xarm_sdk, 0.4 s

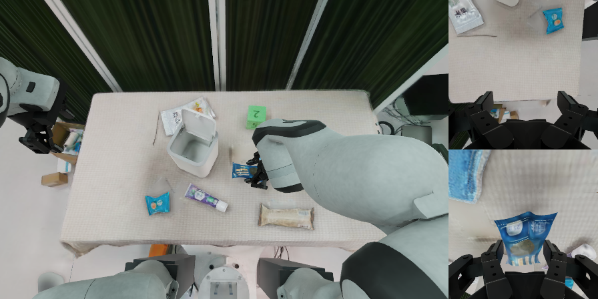R 372 -63 69, 9 52 -85, -99 9 -5, 54. L 367 423 349, 0 0 -100, -100 0 0, 85. Camera 123 11 882, 38 2 -93, 5 -100 -1
right.set_servo_cartesian([371.6, -63.5, 69.5, -176.5, 31.9, -93.2])
right.set_gripper_position(536)
left.set_servo_cartesian([367.2, 423.3, 349.4, -179.8, 0.2, -89.8])
left.set_gripper_position(849)

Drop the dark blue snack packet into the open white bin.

right.set_servo_cartesian([370.0, -57.6, 115.2, -172.8, 23.1, -81.7])
left.set_servo_cartesian([367.3, 423.3, 349.2, -179.8, 0.2, -89.9])
